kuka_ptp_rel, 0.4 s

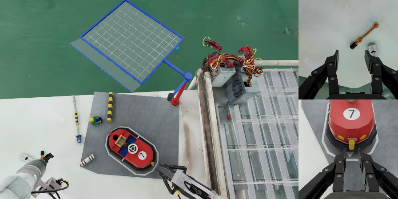R joints 63 -40 -74 76 -49 -22 4, 438 -57 76, 42 68 -61, 85 -53 -1, 21. L joints -104 52 95 -78 122 72 1, 457 442 92, 22 32 -92, -72 69 7, 48. Camera 447 23 918, 34 -3 -94, 3 -100 4

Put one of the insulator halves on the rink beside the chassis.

R: GRIP(21.3)
L: PTP_REL {A1 3.53, A2 0.10, A3 -0.17, A4 6.45, A5 3.27, A6 -2.32, A7 -6.35}
L: GRIP(47.0)
